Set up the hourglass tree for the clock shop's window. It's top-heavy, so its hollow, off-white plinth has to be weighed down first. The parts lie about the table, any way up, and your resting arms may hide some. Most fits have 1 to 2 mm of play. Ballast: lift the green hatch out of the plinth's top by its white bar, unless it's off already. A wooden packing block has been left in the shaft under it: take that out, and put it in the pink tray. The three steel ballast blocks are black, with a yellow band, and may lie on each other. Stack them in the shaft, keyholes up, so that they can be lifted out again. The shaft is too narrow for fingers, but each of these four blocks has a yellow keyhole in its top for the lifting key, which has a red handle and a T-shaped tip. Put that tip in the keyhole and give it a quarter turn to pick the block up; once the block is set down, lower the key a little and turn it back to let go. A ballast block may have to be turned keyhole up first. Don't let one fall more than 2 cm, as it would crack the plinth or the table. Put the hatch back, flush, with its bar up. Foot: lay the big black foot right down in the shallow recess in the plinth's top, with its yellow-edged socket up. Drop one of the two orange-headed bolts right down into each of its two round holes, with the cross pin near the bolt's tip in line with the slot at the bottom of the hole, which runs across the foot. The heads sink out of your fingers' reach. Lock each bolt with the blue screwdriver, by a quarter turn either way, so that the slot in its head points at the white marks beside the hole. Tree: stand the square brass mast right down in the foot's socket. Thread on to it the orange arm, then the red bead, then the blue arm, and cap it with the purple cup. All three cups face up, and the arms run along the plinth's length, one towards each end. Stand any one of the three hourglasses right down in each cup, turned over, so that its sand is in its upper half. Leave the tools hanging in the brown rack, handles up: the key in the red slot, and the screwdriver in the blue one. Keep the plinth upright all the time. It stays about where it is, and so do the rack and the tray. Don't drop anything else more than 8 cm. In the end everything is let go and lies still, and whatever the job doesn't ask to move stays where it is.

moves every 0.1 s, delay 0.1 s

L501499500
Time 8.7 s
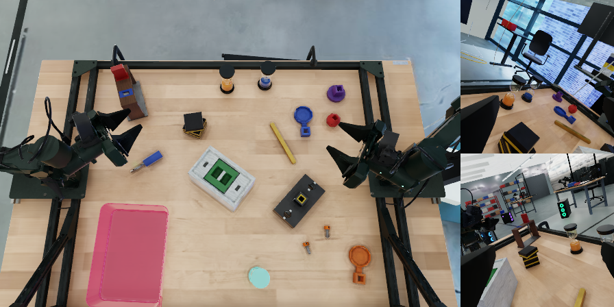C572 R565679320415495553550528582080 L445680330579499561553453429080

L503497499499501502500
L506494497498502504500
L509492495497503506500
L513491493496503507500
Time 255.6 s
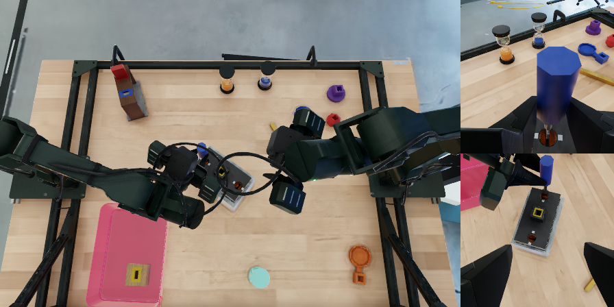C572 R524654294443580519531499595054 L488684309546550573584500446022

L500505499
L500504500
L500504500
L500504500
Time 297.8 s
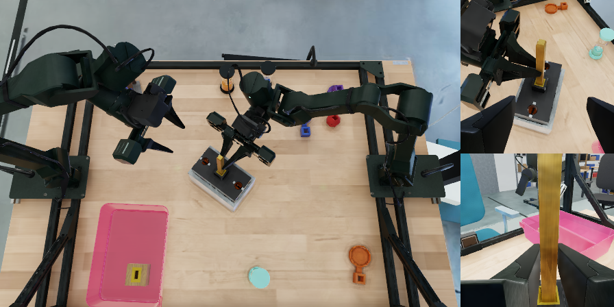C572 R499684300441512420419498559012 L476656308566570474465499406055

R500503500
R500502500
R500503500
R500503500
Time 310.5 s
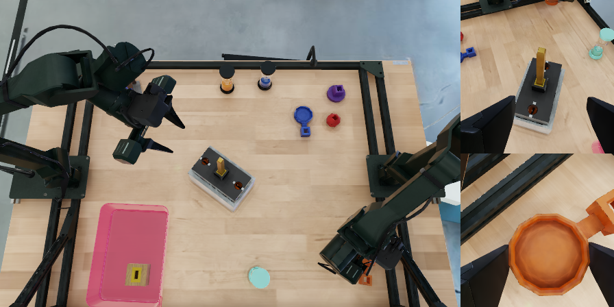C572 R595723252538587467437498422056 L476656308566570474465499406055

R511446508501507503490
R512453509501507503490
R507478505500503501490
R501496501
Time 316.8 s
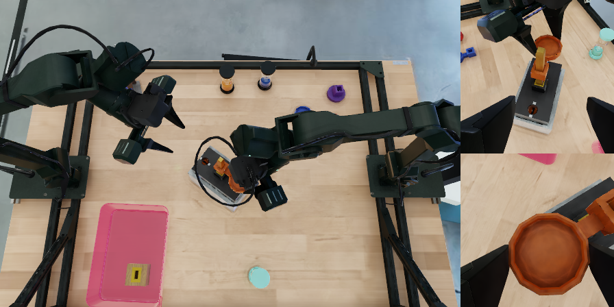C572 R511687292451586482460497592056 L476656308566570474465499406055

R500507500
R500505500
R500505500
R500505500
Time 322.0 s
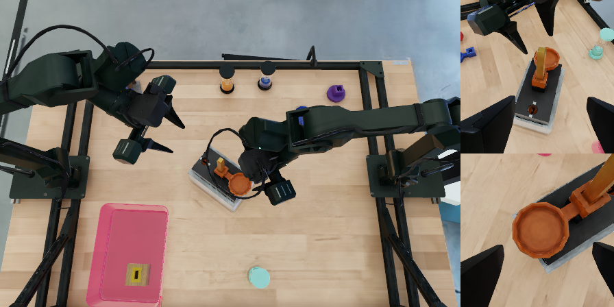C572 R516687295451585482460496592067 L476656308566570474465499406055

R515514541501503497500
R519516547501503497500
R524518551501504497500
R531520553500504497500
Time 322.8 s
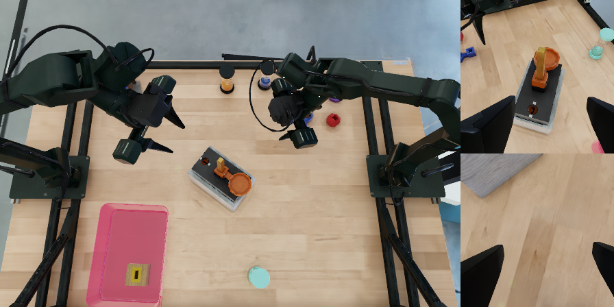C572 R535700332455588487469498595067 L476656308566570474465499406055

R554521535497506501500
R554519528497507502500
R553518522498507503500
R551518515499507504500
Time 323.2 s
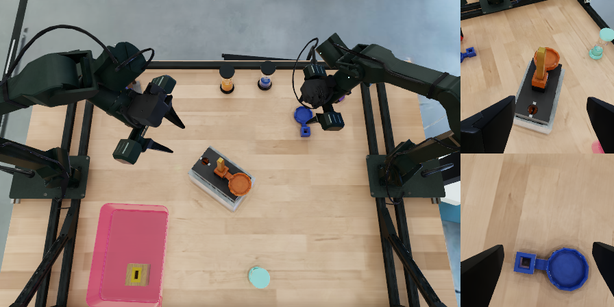C572 R559709348452587488479502598067 L476656308566570474465499406055

R547517509499507505500
R542514504500507506500
R538512501500507506500
R532511498501507505500
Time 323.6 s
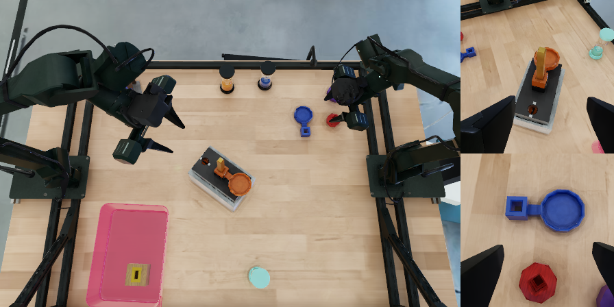C572 R577715352445583493489501599067 L476656308566570474465499406055

R527510497501507505500
R521508496501506505500
R516506496501505504500
R510504497502503503500
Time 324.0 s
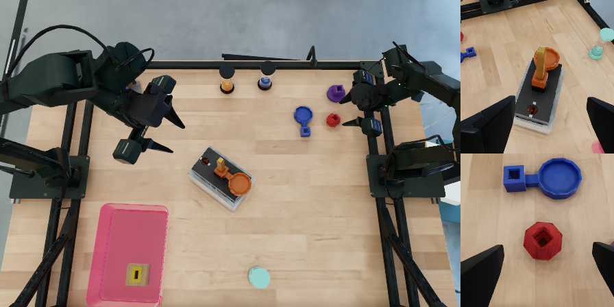C572 R587718351439579499498499600067 L476656308566570474465499406055

R506503498
R502501499
hold
hold
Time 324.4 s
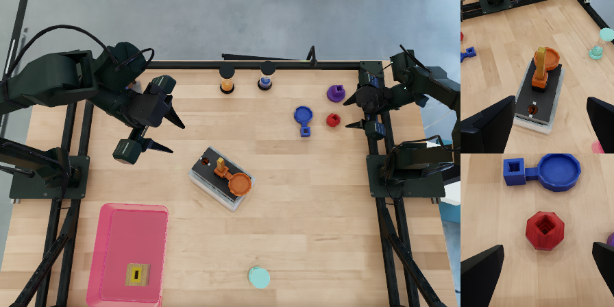C572 R589719350438578501500498600067 L476656308566570474465499406055

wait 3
R498504500500503500500
R494507499500506500500
R493510499499508500500
R493509499499508500500
R492510499500504500500
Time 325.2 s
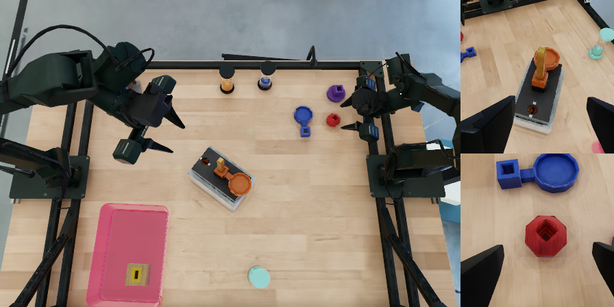C572 R587722350438578506507498600067 L476656308566570474465499406055

R492511500
R491512501
R492512501
R495508500
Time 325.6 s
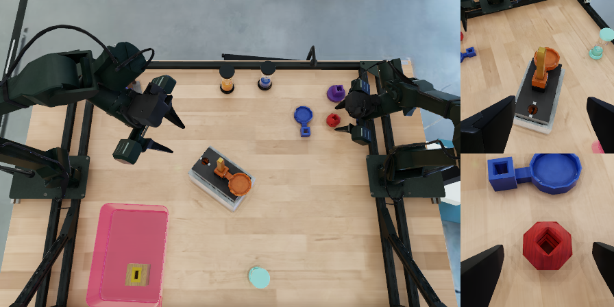C572 R583726350438578508509497600067 L476656308566570474465499406055

R497505500
R497504500
R497505500
R497505500
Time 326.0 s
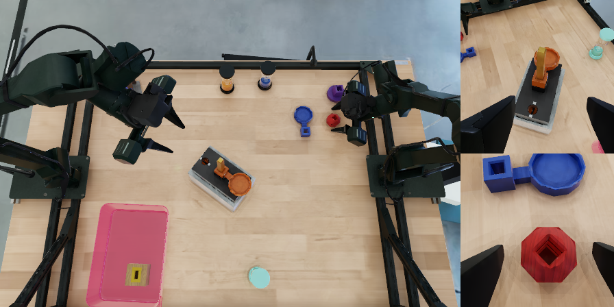C572 R581728351438578508509498600067 L476656308566570474465499406055

R499503500
R500502499
R501501499499500500460
R500501499499500500460
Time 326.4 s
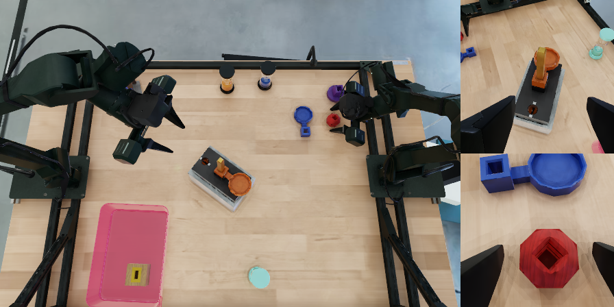C572 R581729351438578508510498599067 L476656308566570474465499406055

R500500500500500500460
R500501500500500500463
R500501500500500500463
R500500501500500500463
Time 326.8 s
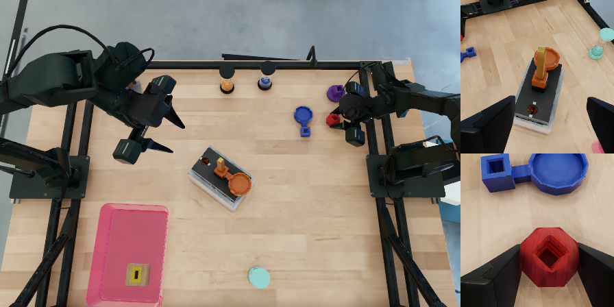C572 R581729350438578507510498600038 L476656308566570474465499406055

R500495500
R501490500
R500487500
R500488500
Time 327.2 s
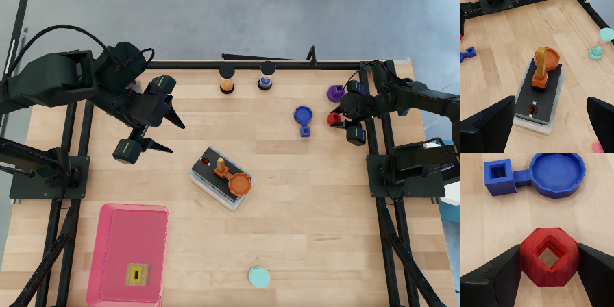C572 R581726350438578507510499600038 L476656308566570474465499406055

R500488500
R500488499
R500487500
R501487500
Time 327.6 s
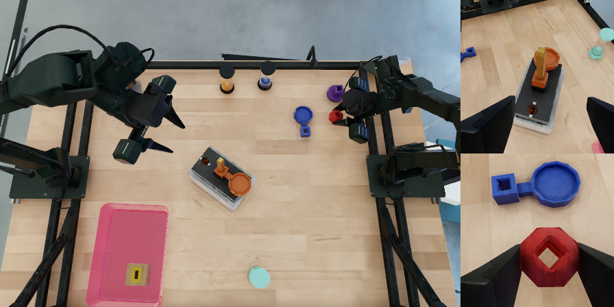C572 R581722350438578507510499600038 L476656308566570474465499406055

R501492500
R500498500
hold
hold
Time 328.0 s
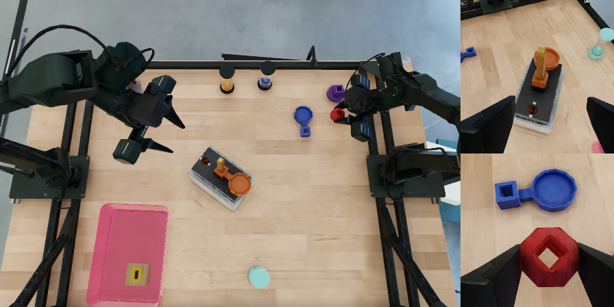C572 R581719350438578507510498600038 L476656308566570474465499406055

hold
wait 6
R495491505
R482473513
R471457519
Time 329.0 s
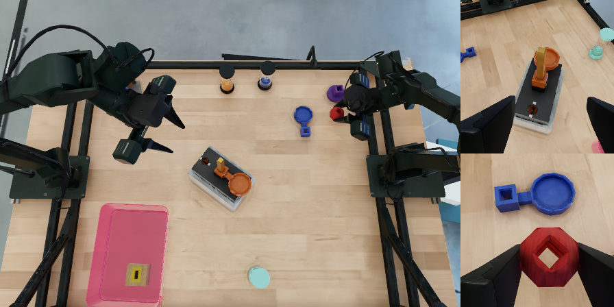C572 R579716352438578507509498600038 L476656308566570474465499406055

R474462515
R488482506
R498496501
hold
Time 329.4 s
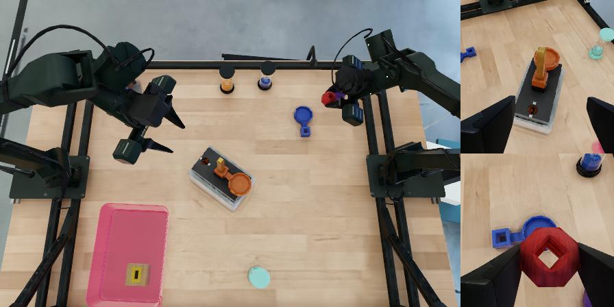C572 R572705356438578507510499600038 L476656308566570474465499406055

hold
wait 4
R498499500500499500490
R492495501500498499490
R482488503500497498490
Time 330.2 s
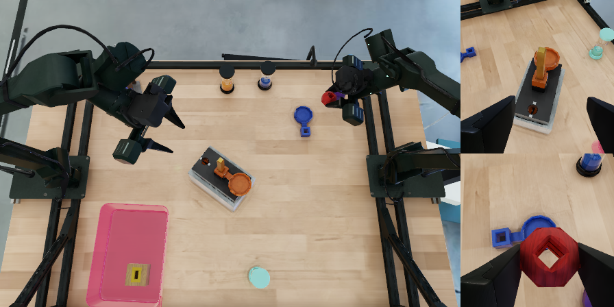C572 R571705356438578507509498600038 L476656308566570474465499406055

R472482504500496497490
R462477501499496497490
R453474497499495497490
R445470491500494497490
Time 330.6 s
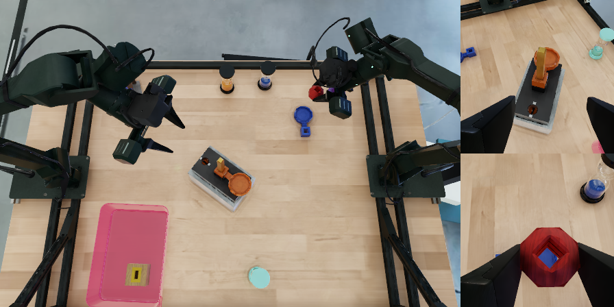C572 R559697357441581503502499600038 L476656308566570474465499406055

R438467484501494498490
R433466474501494499490
R432465465501495500490
R434466454501495500490
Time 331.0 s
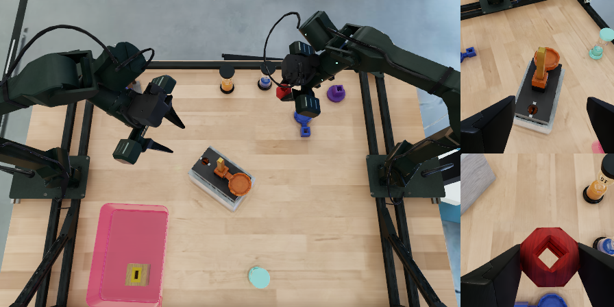C572 R534685349443582498494498600038 L476656308566570474465499406055

R438466445501495501490
R444468439500495502490
R452470436499495503490
R462474437499496504490
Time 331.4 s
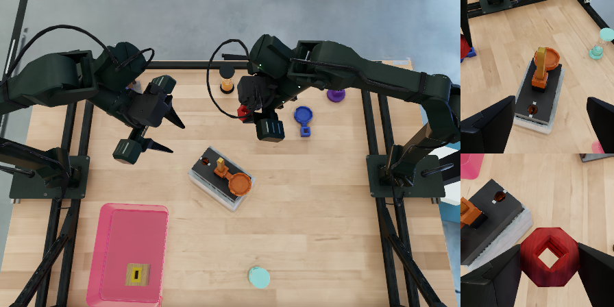C572 R510672326442582495487497599038 L476656308566570474465499406055

R471478441499497504490
R479483449499498503490
R486487462499498502490
R492493477
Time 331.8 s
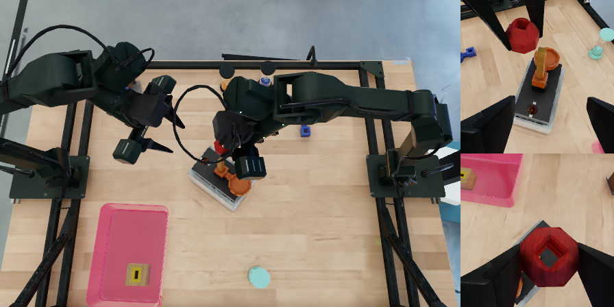C572 R500665306439579492483497598038 L476656308566570474465499406055

R497496492
R500500498
hold
hold
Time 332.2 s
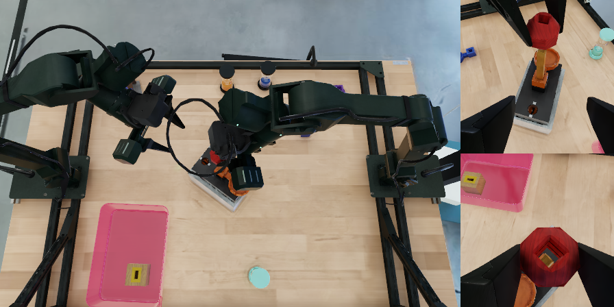C572 R498663300439579490482498598038 L476656308566570474465499406055

hold
hold
R500501500
R500504500
R500505499
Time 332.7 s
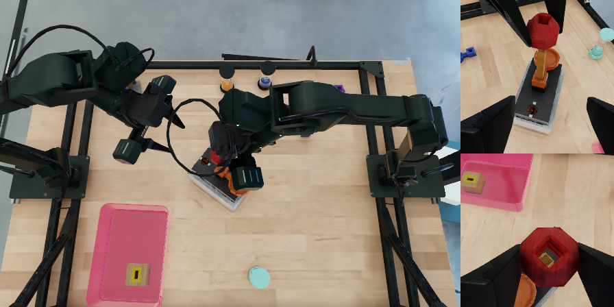C572 R498664300439579490482498598038 L476656308566570474465499406055

R500505500
R500504501
R500504500
R500503500
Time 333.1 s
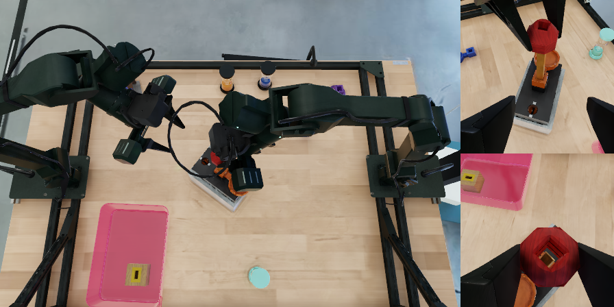C572 R498666300439579490482498598038 L476656308566570474465499406055

R500502500
R500503500
R500503500
R500503500
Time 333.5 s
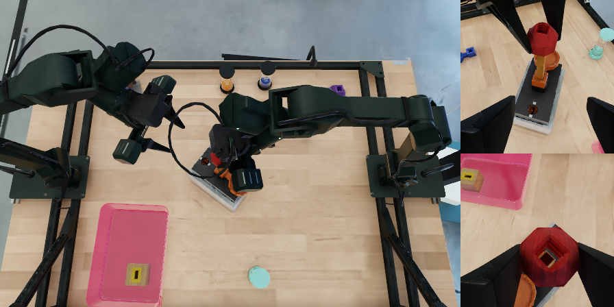C572 R498667300439579490482498598038 L476656308566570474465499406055

R500503500
R500507500
R500511500
R499513501
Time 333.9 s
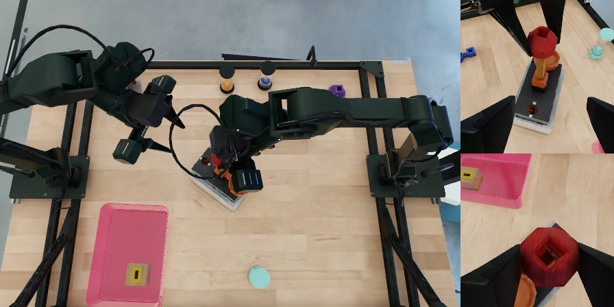C572 R498669300439579490482498598038 L476656308566570474465499406055

R499513501
R500512500
R500513499
R500507499
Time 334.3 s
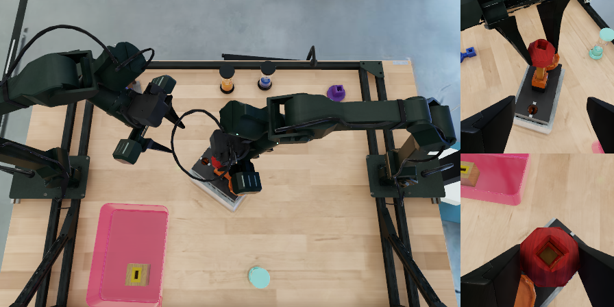C572 R498674300439579491482498598038 L476656308566570474465499406055

R500508500
R500509500
R500508500
R499507499
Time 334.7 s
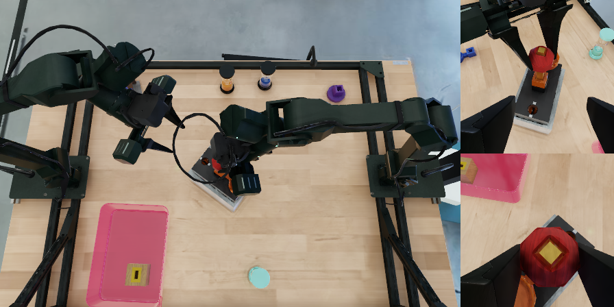C572 R498678300439579491482498598038 L476656308566570474465499406055

R500508500
R500509500
R500505500
R499504500
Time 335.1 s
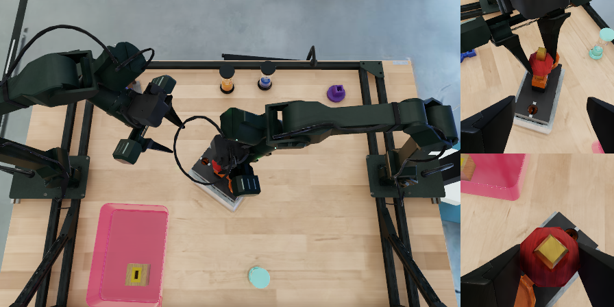C572 R498680300439579491482498598038 L476656308566570474465499406055

R500505500
R500506500
R500505500
R500504500
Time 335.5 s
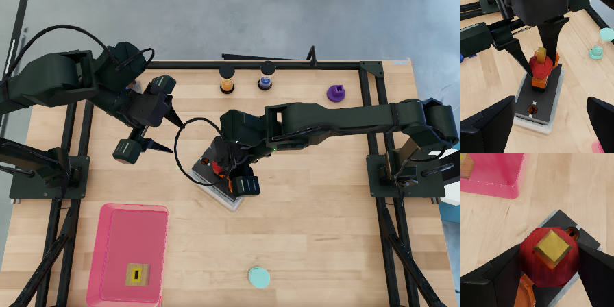C572 R498682300439579491482498598038 L476656308566570474465499406055

R500504500
R500504500
R500503500
R500503500
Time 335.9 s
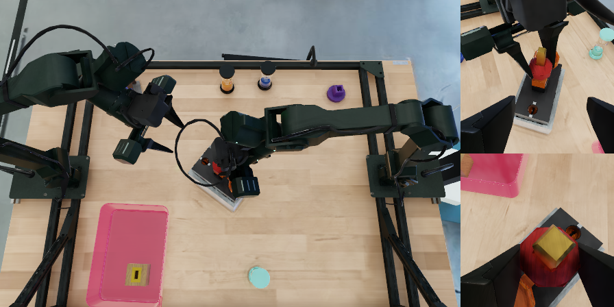C572 R498684300439579491482498598038 L476656308566570474465499406055

R500502500
R500503500
R500502500
R500502500
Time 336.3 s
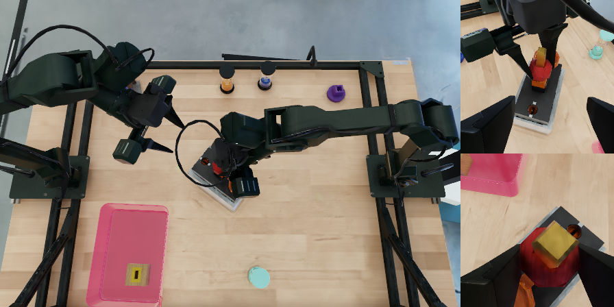C572 R498685300439579491482498598038 L476656308566570474465499406055

R500502500
R500503500
R500502500
R500502500
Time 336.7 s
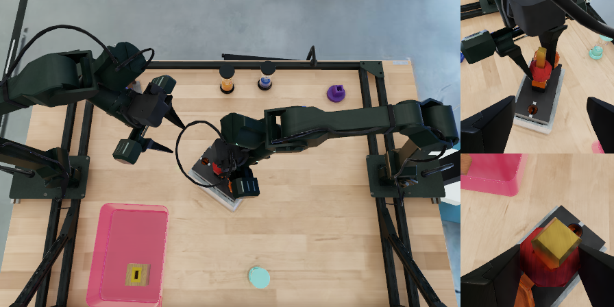C572 R498686300439579491482498598038 L476656308566570474465499406055

R500502500
R500503500
R500502500
hold
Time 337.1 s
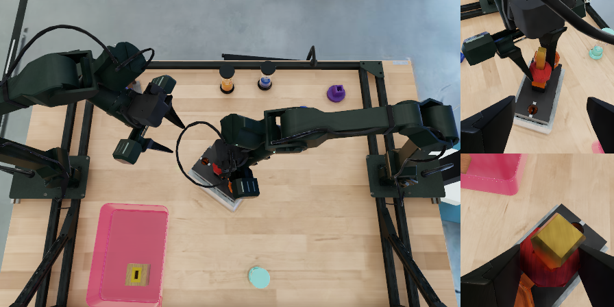C572 R498687300439579491482498598038 L476656308566570474465499406055

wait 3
R500501500499500500514
R500501500499500500512
R500500500500500500511
hold
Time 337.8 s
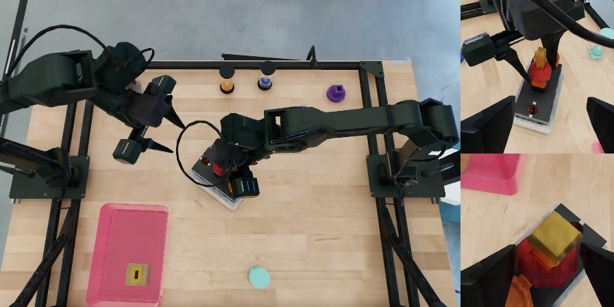C572 R498687301439578490482498598048 L476656308566570474465499406055

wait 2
R502496500
R505493500
R507491501
R507492501
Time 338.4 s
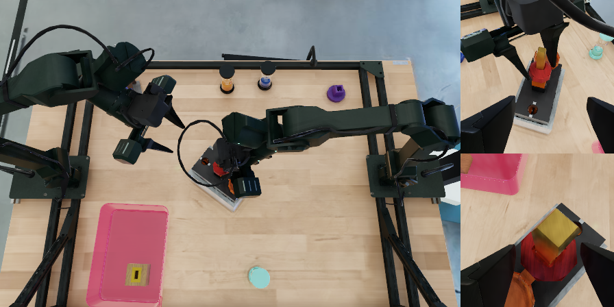C572 R499685300439579490482498598049 L476656308566570474465499406055

R508491502500500500506
R509490502500500500506
R509490501
R508489501
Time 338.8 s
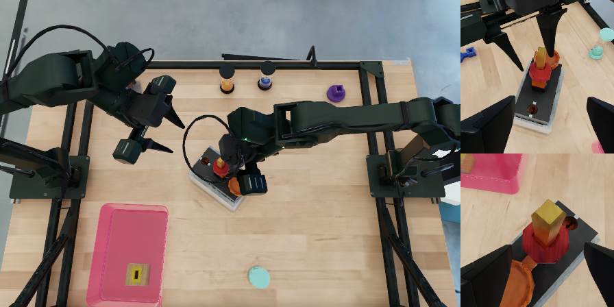C572 R502681301439578491482498598054 L476656308566570474465499406055

R505493501
R502498500
hold
hold
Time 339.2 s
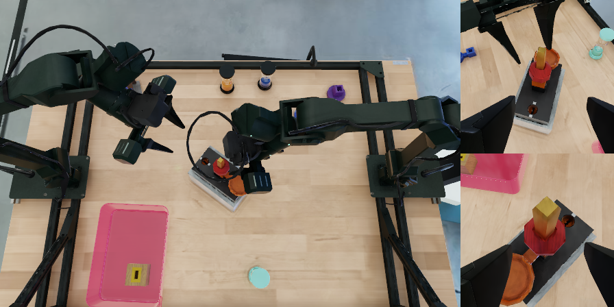C572 R504679302439578491482498598054 L476656308566570474465499406055

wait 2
R501502502500502500500
R505510507499506497500
R511521515499513494500
R517530522499521492500
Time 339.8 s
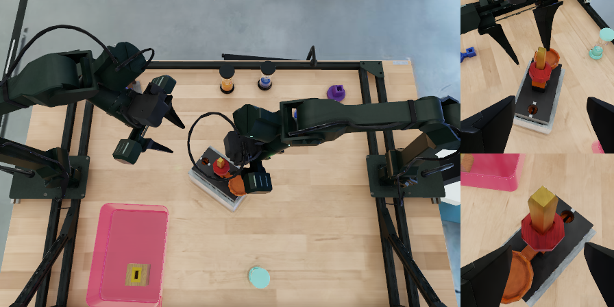C572 R504681302439579491484499599054 L476656308566570474465499406055

R524538527500526490500
R530541532500530490500
R538544534501533490500
R543543535503535491500
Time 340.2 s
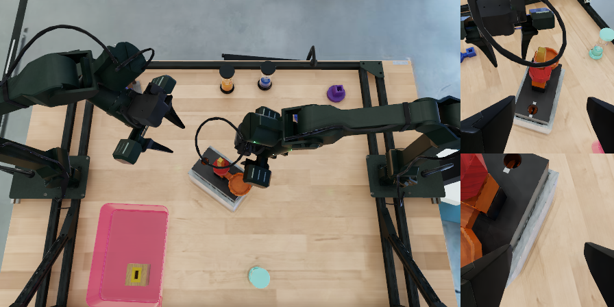C572 R515697314452587513524498597054 L476656308566570474465499406055

R547541534505535492500
R550537533507535494500
R550532530509532496500
R548526527509528498500
